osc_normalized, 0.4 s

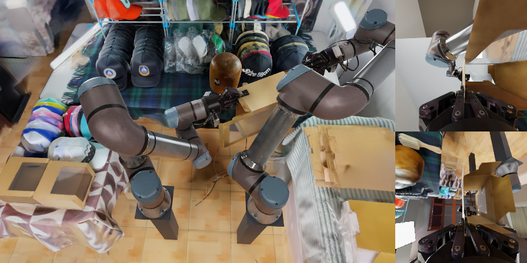R 458 -351 419, -34 91 -24, -94 -34 2, 3. L 324 -126 419, 37 -92 9, 4 -8 -100, 3. Camera -346 7 1198, 53 5 -85, 5 -100 -2

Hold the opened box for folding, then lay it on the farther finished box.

[0.031, -0.078, 0.019, 0.000, -0.001, -0.006, 0.49, 0.002, -0.002, 0.000, 0.000, 0.000, 0.000, 1.00]
